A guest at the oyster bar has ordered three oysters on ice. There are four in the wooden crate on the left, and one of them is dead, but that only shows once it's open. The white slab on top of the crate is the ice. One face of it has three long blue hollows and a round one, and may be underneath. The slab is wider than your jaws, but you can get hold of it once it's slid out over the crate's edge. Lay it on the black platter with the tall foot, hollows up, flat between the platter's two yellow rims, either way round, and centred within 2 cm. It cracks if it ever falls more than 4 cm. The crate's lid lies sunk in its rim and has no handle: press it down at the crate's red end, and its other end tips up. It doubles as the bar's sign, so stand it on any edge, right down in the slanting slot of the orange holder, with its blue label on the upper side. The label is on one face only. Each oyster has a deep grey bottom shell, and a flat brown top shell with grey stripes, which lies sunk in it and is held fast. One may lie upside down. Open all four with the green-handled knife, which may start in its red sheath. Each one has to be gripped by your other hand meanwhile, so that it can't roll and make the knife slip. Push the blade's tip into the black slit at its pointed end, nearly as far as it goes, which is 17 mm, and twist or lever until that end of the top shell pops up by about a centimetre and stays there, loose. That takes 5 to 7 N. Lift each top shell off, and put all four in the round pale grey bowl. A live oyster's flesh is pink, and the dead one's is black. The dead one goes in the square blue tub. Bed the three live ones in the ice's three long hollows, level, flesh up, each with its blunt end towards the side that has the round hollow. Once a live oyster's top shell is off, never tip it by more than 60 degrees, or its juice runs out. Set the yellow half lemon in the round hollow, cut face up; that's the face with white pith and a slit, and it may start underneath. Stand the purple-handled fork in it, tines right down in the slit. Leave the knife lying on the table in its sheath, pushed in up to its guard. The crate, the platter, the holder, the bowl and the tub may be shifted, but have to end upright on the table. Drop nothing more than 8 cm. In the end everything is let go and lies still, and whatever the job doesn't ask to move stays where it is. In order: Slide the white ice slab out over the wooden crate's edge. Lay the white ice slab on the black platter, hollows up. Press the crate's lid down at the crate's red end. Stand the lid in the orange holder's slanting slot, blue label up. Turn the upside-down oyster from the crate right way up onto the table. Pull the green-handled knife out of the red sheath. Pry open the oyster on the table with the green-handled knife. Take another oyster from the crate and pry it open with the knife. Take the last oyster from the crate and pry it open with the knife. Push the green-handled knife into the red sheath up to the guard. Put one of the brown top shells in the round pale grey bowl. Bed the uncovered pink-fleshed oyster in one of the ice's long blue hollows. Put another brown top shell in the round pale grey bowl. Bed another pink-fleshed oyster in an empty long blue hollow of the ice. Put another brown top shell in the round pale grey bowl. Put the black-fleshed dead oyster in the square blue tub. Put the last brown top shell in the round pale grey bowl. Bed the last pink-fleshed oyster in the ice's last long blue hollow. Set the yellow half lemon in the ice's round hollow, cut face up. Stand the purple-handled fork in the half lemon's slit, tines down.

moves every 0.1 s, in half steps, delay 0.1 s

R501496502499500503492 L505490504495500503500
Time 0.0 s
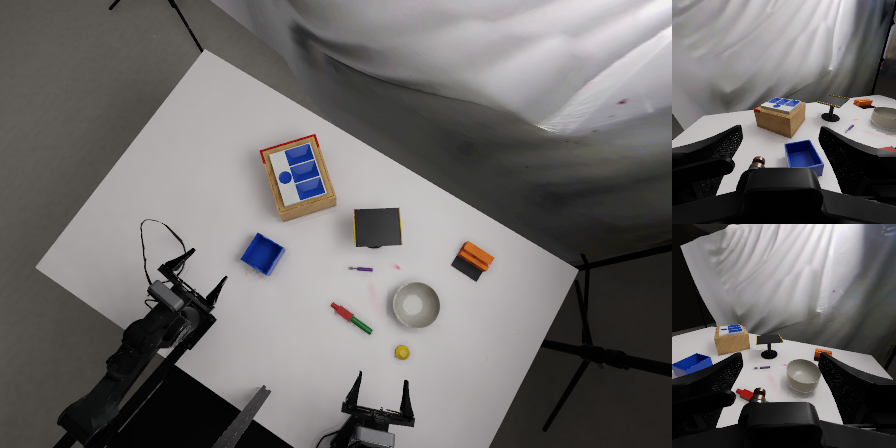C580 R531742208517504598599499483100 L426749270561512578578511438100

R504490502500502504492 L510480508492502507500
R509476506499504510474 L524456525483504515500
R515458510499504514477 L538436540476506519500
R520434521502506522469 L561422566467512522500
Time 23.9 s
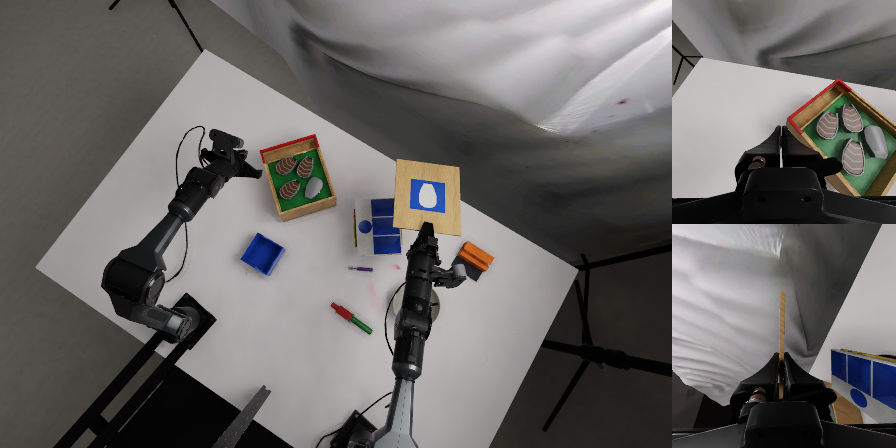C580 R560726292525528593493596473005 L441759347523574563593502464000

R650506435463536516496 L510478508509500495500
R644528434453536519496 L504486507
R639558432446534523496 L502490503
R602596417437530531496 L501494502
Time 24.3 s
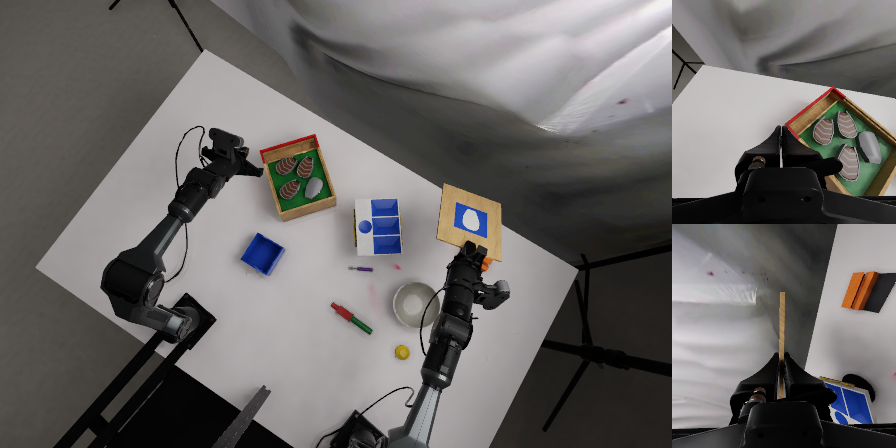C580 R588730280539555573474583451005 L443757348525571566593501464000

R570618404432526534496
R526612405439518530496
R501598413447512525496
R496558447471506513496
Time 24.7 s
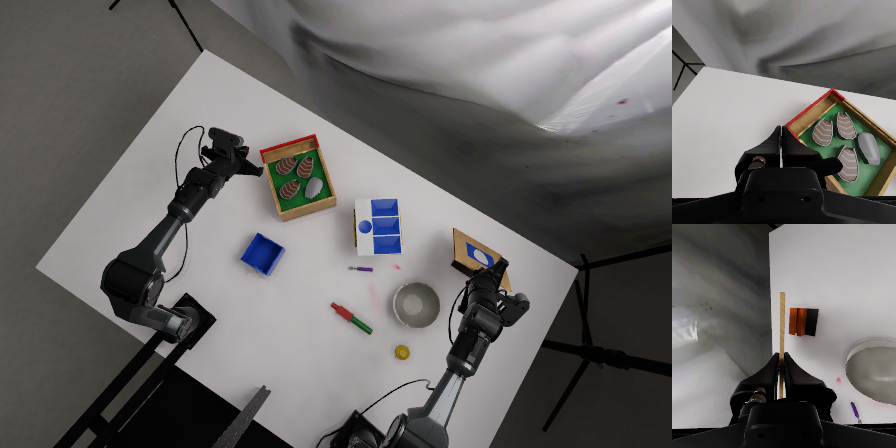C580 R596748267535581546456558432005 L443756348525570567593501464000

R501528474487504506496
R506508494500502500496
R507500500
R508498502
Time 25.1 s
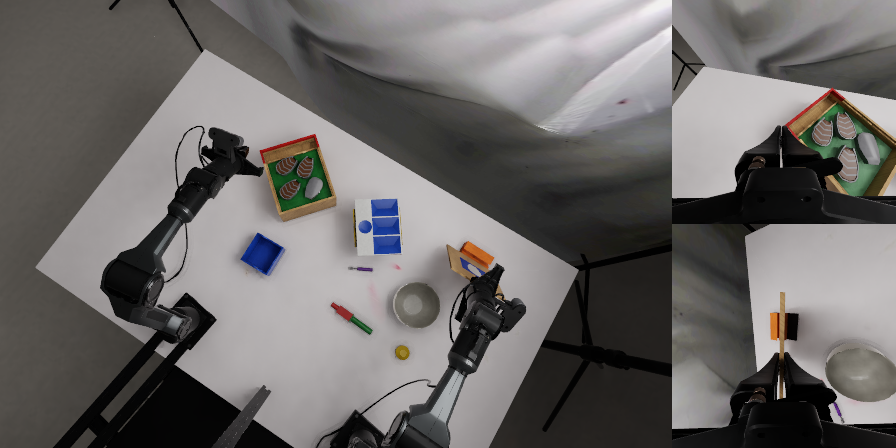C580 R595754262532587538452550427005 L443756348525570567593501464000

R507496503
R507494503
R505492501
R505492501
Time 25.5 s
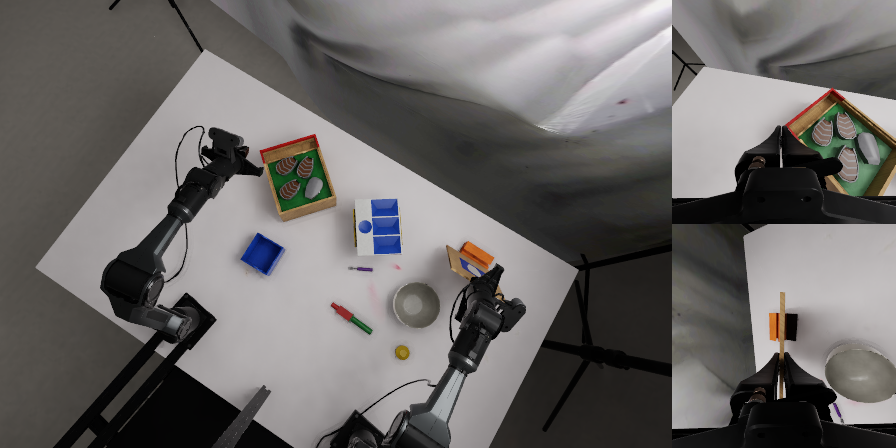C580 R595754262532587538452549427005 L443756348525570567593501464000

R505492501
R505494501
R504494502
R502494503
R499496503
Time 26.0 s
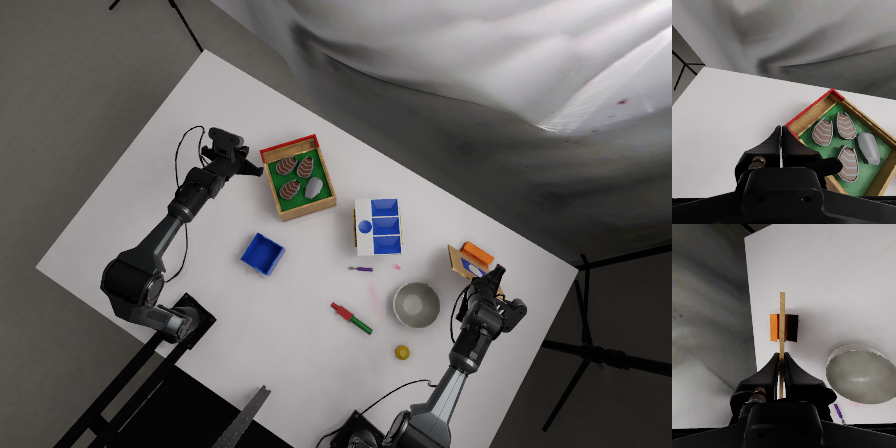C580 R596754262532587538452550428005 L443756348525570567593501464000

R498496501
hold
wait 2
R497500502501500497496 L510506497497502502514
R495504503 L521510492495502503507
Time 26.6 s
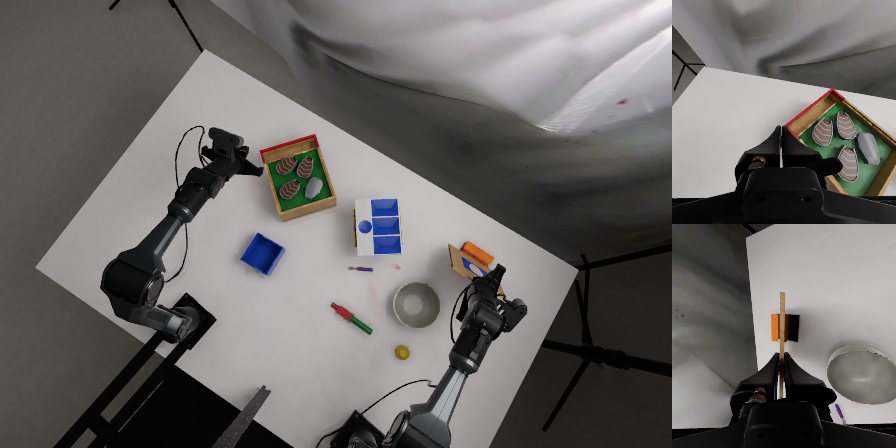C580 R596754262533586539452551428005 L443756348525570567593501464001

R493508504498500497496 L550522479489504505515
R493514504494502494496 L575538466484506508510
R501512502494504494496 L606556452476508510526
R509514499495506491496 L625568443471508513520
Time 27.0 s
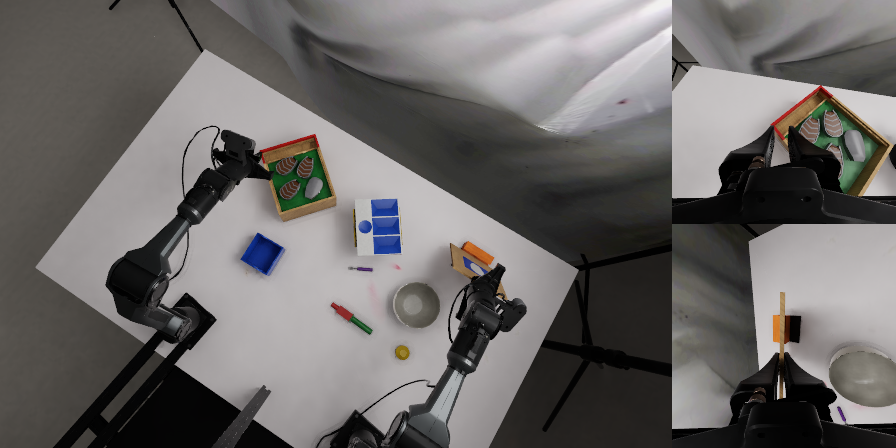C580 R596753263535585538453552429005 L452757344526573563592501461021

R511518498495504496496 L636572439467508515522
R509522499495502496496 L638572438467508515513
R504524502 L619566442472508515509
R502526503 L600560449473506514500
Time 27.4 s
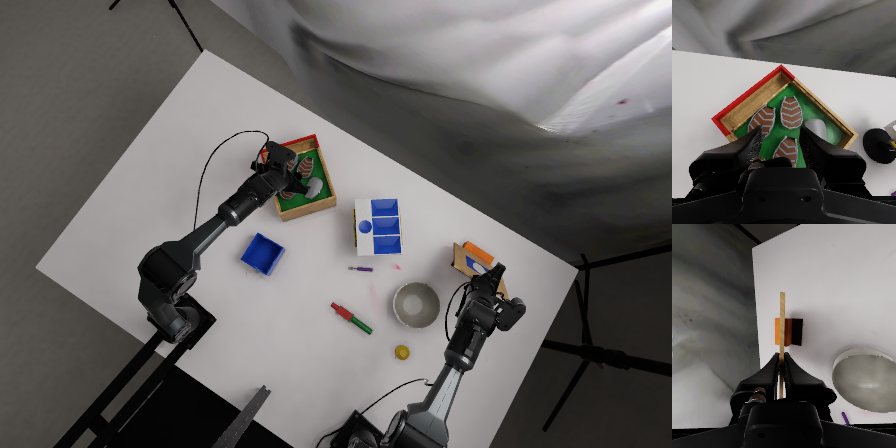C580 R597753263539584538453553430005 L475766335524583550589501455048

R502528503 L567546464480504510500
R503532505 L543536474484502508500
R504536507 L518526484489500505500
R503540510495500503496 L505520492491498505500
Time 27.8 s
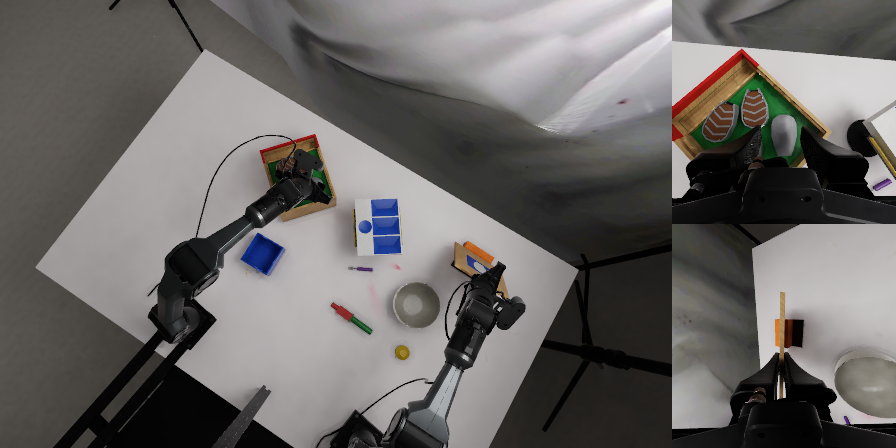C580 R598755264539584537453553430005 L487771330522588542587501452050

R506544513495500503496 L499518494495498503500
R508548514494500501496 L497518495495498503500
R508550514494500501496 L499518494
R506552510492500502496 L499518494
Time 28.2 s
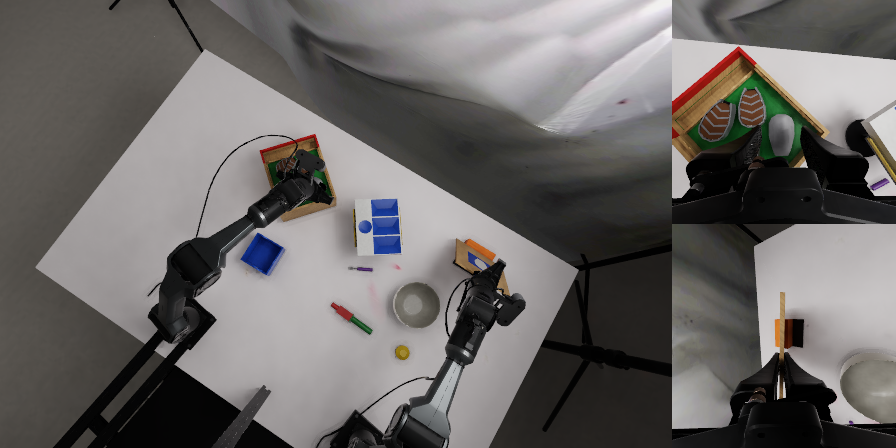C580 R600756266540583539454555431005 L488771330521589541588501452050

R500550504491500505496 L499516494
R497546499491500505496 L498512497
R495546496489500505496 L499506498
R494546494489500505496 L499504498
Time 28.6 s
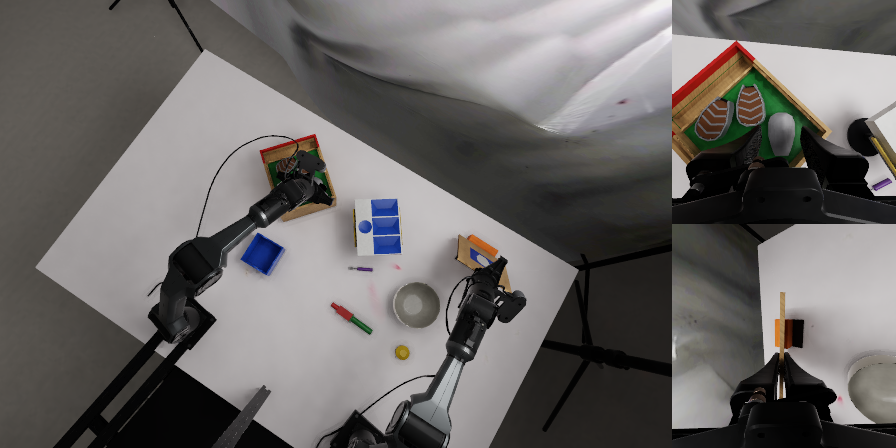C580 R601757268541582540454557432005 L488773329520589540588502452050

R494546494490500506496
R494546494490500506496
R493542492490500506496
R492540491490500506496
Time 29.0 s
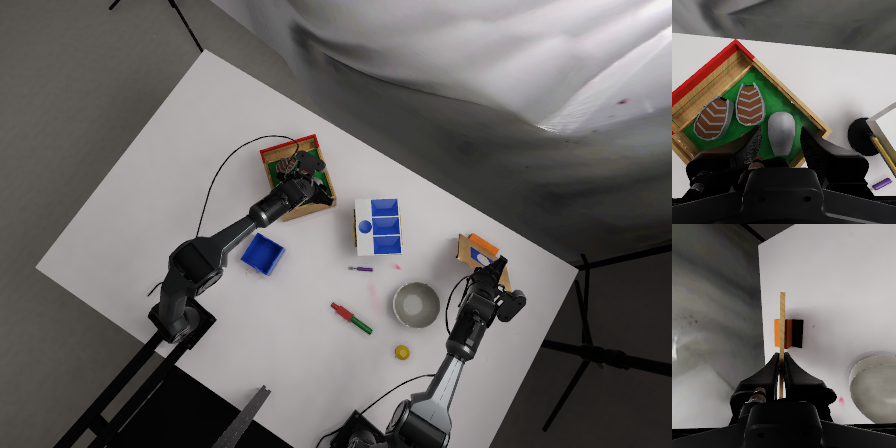C580 R601757269542581541454557432005 L487773329520589540588501452050

R494540490487500506496
R494536490490500506496
R494534490490500506496
R494530487490500506496
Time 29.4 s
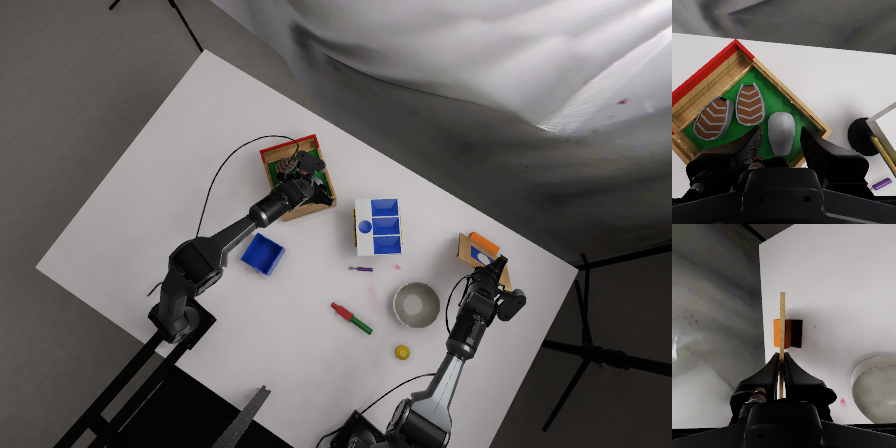C580 R602758269542581541454558432005 L487773329520589540588501452050

R493530488491500505496
R493530488490500506496
R493530488490500506496
R493530488490500506496
R493528488490500506496
R493528488490500506496
R492528486491500505496
R492518486493500504496
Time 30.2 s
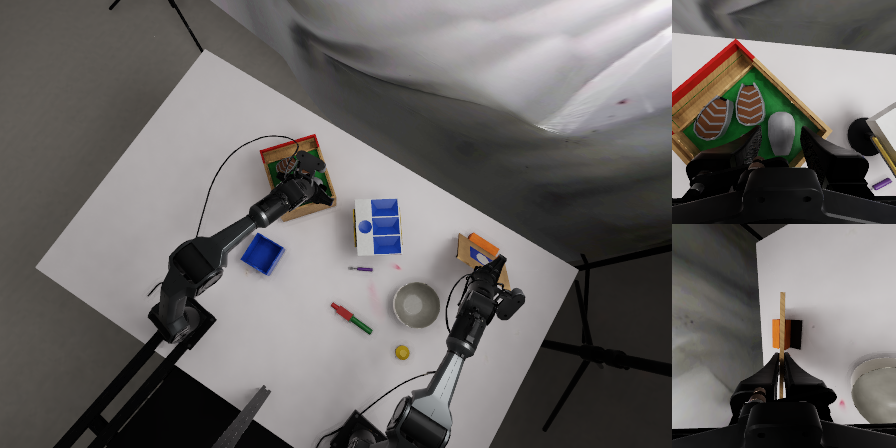C580 R601764269540584537453554430005 L487773329520589540588501452050

R496486493
R494488494
R494488494
R496490498
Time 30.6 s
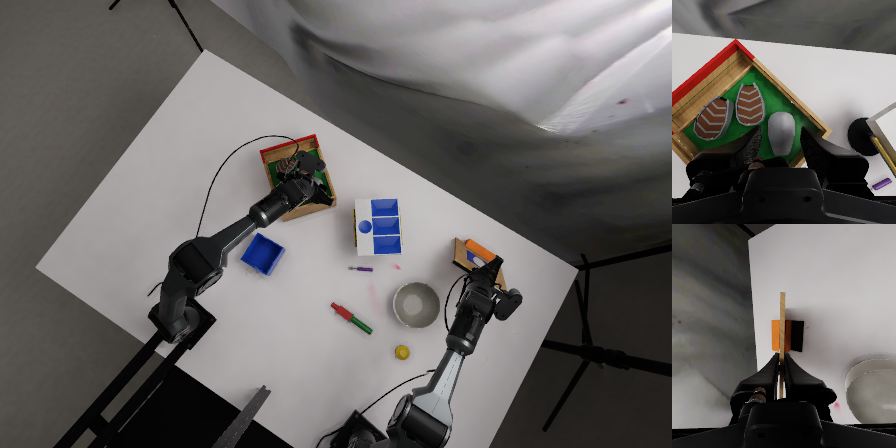C580 R601764268540584537453553429005 L487773329520589540588501452050

R500490500
R501490502
R502492503
R500492504
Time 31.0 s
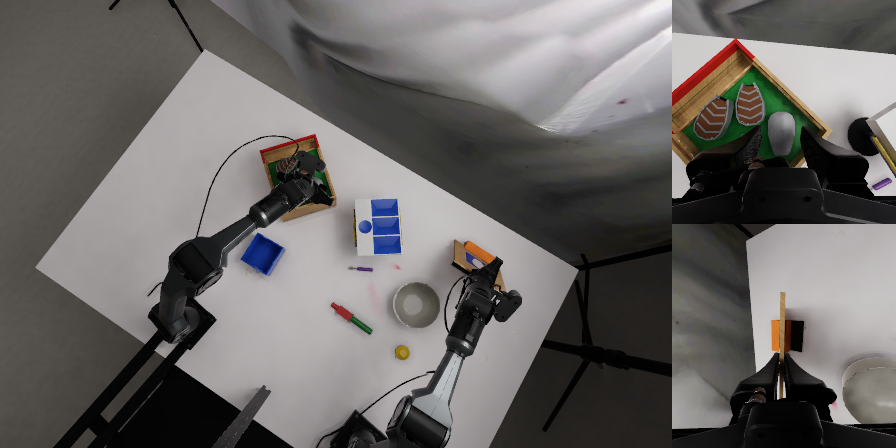C580 R600763267539585536453552429005 L487773329520590540588501452050

R500492504
R500492504
R502494503
R503494505
R503494505
R502494503
R502494503
R502494503
R502494503
R502494503
R500496504
R500496504
R501496502
hold
R501496502500500500527
R501498502500500500526
R502496503501498497518
R503494505
R505494504
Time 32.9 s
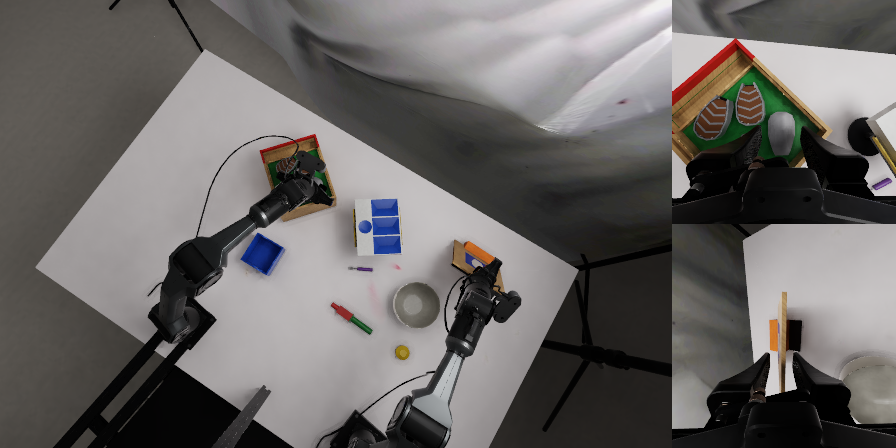C580 R600764266538585535452551429029 L487773329520590540588501452050

R505494504
R505494504
R500488500 L500502500
R495482496 L500506500
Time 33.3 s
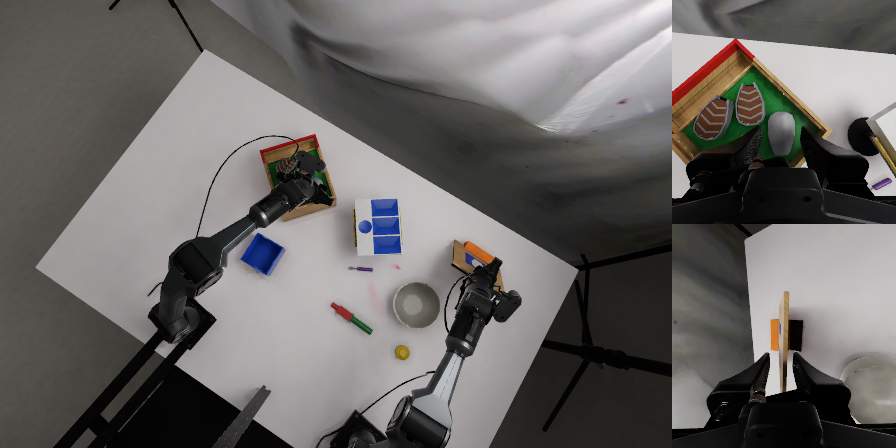C580 R600763267539585536453552429029 L487773329520590540588501452050

R488470488 L502510499500498500500
R483460480 L503512501500496500500
R479462477 L507520503
R480468475 L508524505
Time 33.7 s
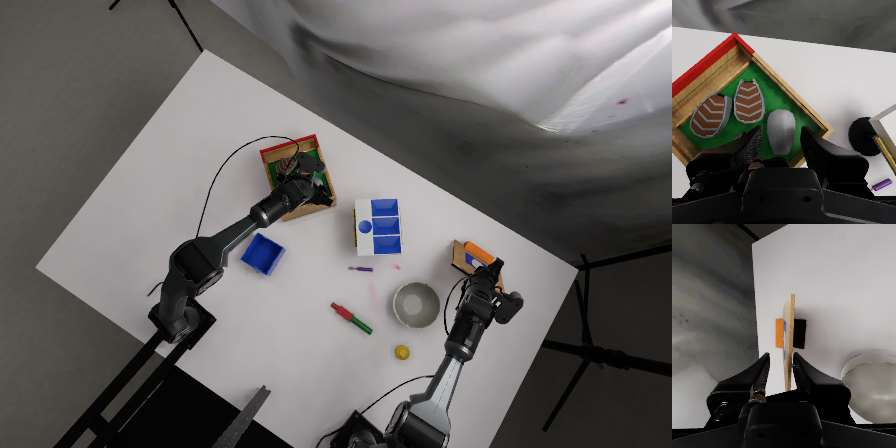C580 R599757266540583538454554430029 L487775328519590539589501454050

R484484482495502503500 L507526508
R491496485495502503500 L505526509
R493504488495502503500 L503520510
R495502491 L502512508
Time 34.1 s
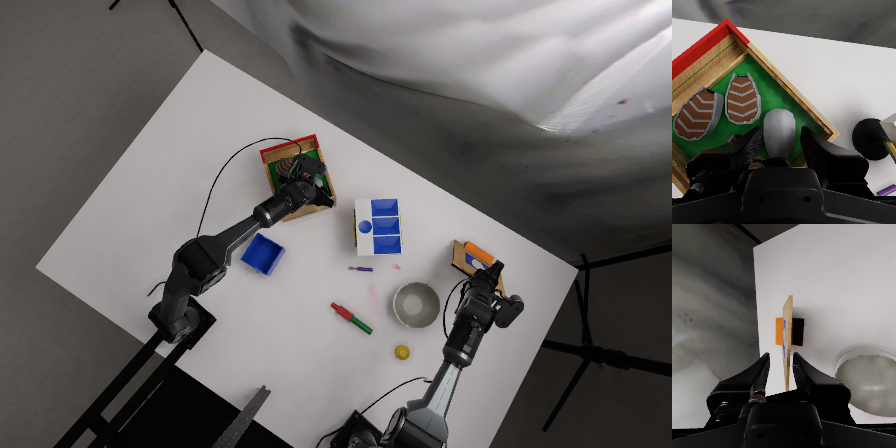C580 R597754265540584537453554429029 L488780328519590538589500455050

R496502493 L502506508
R498502492 L500500507
R499502494 L501500506
R500500496 L500498507
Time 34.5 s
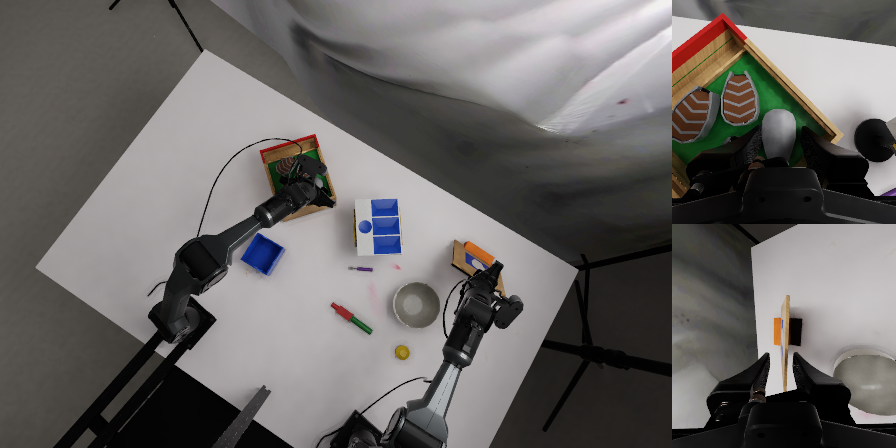C580 R597755264539584536453552429029 L488781329519590538589500455050

L500498507
L501498506
L500500504502500499495
L499500503500500500495
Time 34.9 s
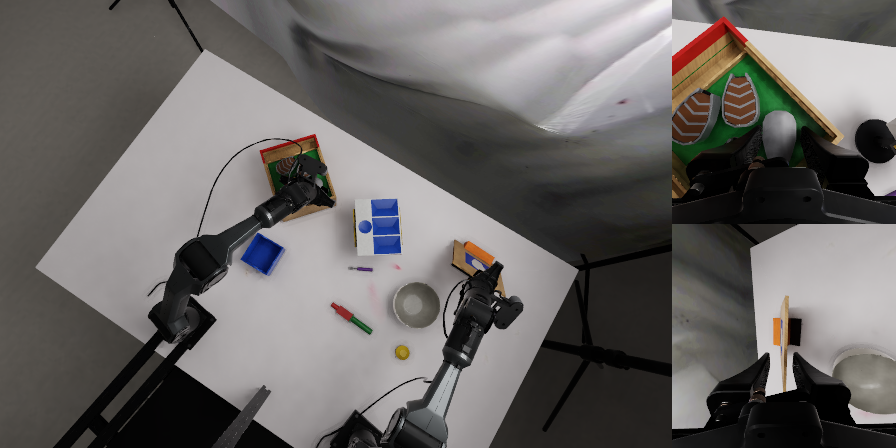C580 R597755264539585536453552429029 L488780329519590539589501454049

L499498503500498500491
L498500501500498500491
L498498501500498500491
L500498500500500500491
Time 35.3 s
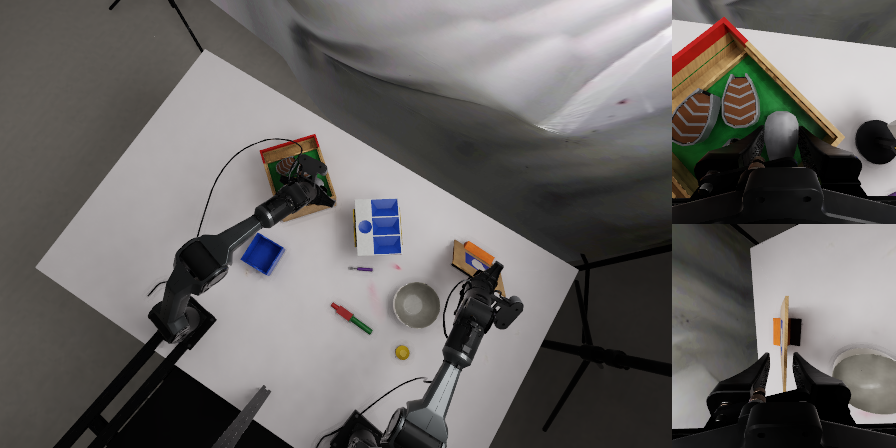C580 R597755264539585536453552429029 L488781329519590540589501455042

L500498500500500500495
L500500500500500500495
L500498500500500500495
L500498500500500500506
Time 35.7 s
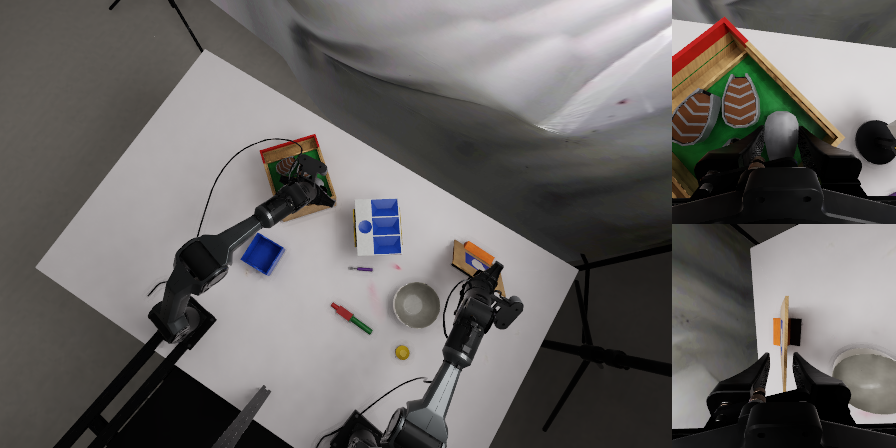C580 R597755264539585536453552429029 L488781329519590540589501455042

hold
hold
R486500497503498505500 L500492500
R475500494503496510500 L500484500
R439500488510494524514 L498466501
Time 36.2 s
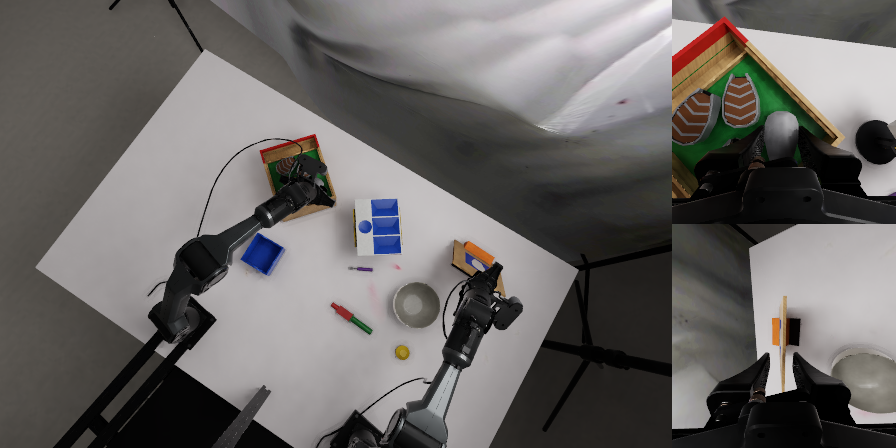C580 R595755262538585536452551429029 L488780329519590539589501455042

R411498484515490536514 L500450500
R373498476522488552522 L507440500506498491500
R352496472526486562515 L515436502511496484500
R339496469530486568522 L536442497519494465500
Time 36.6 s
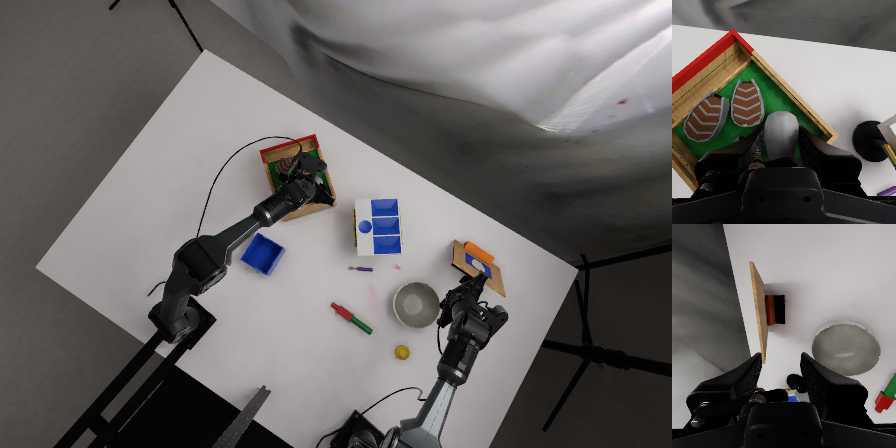C580 R577755258514588545444544430057 L488774330519589541590501456042

R332492470531486570516 L552450489527494451500
R331492469529486571520 L573458463526502435500
R330488467529484571513 L588456440523508423500
R330486467530484573511 L590452406510518417500
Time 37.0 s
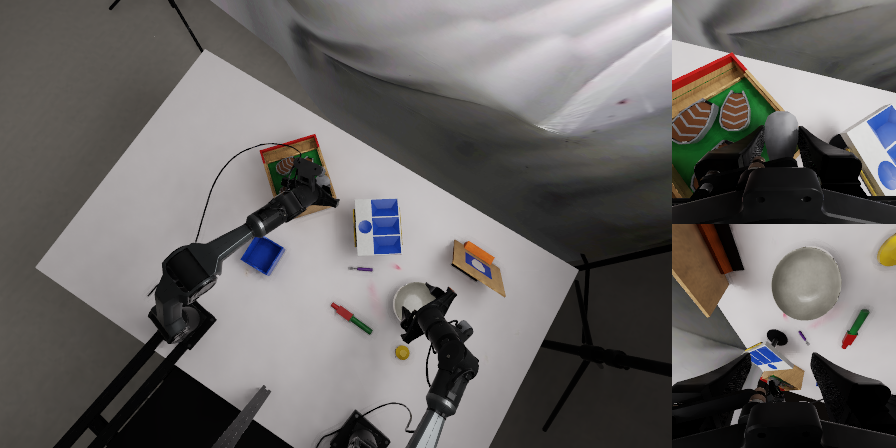C580 R553754252482581556435533432081 L495771327538577551589484457042

R330484467530484573506 L576452405507518426500
R388484481523492549500 L556456415500518442500
R446484495514496527500 L533464447499514463500
R441484496515496528500 L533466415485526460500
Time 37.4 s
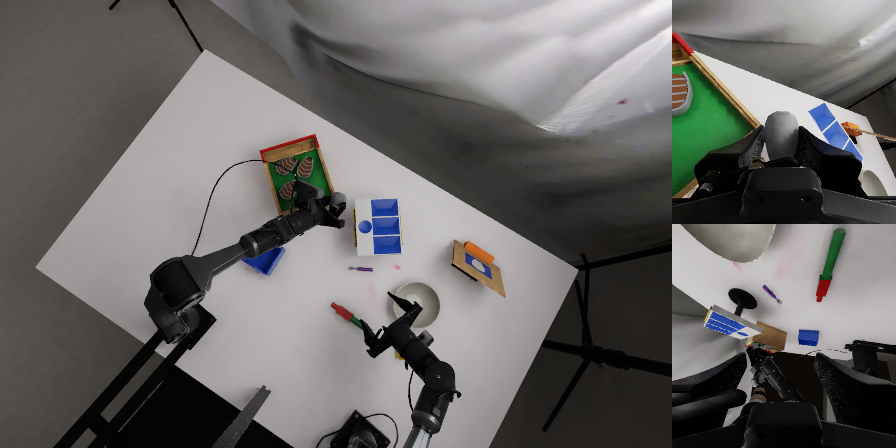C580 R529753246453562563430519431090 L506766313566556549575455451042

R406486484518492541500 L536466371475538452500
R400488481519492542500 L530468332463546447500
R415484486518494538500 L521466319456548447500
R453484496512496523500 L501464317451548455500
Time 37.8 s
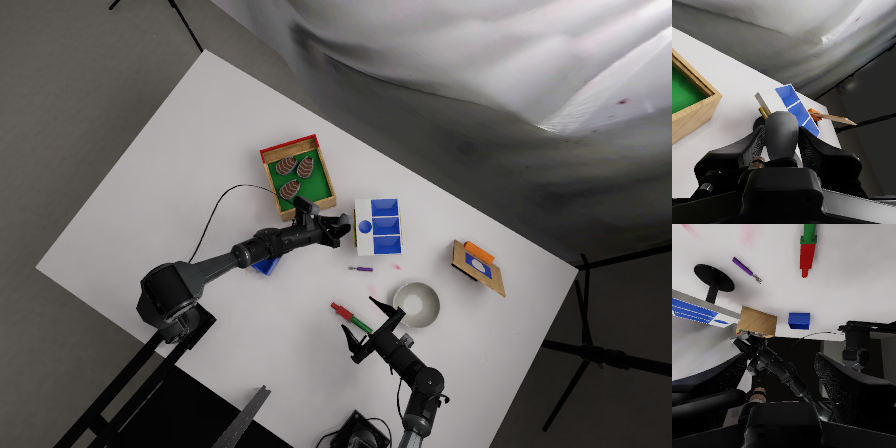C580 R517753243442549565430511429090 L510764295584546529554434448042

R476486503508498514500 L488462318448548461500
R490488503504500507500 L474464326448548468500
R495492503503500505500 L466464336448546473500
R495492503503500505500 L467468368457538479500
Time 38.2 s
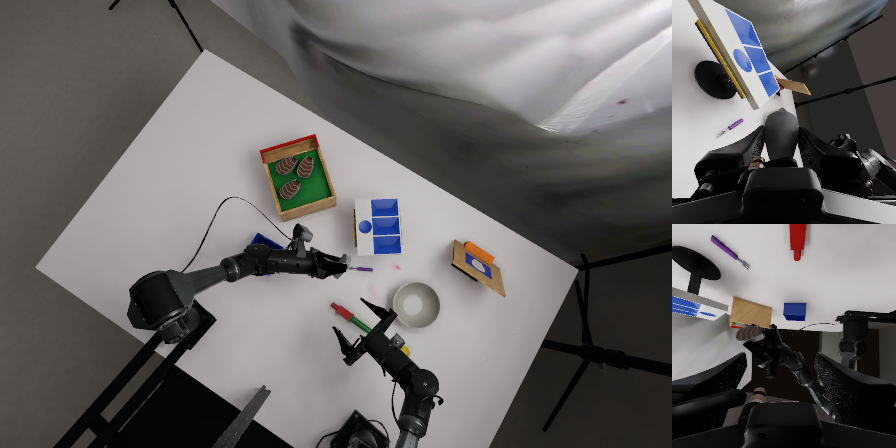C580 R513752243438543566430509429090 L507760268595531496528412461042

R496494505503500505500 L469470395465530484500
R498494504 L478476434479518489500
L487480459489512493500
R496502505 L494484478494506494500
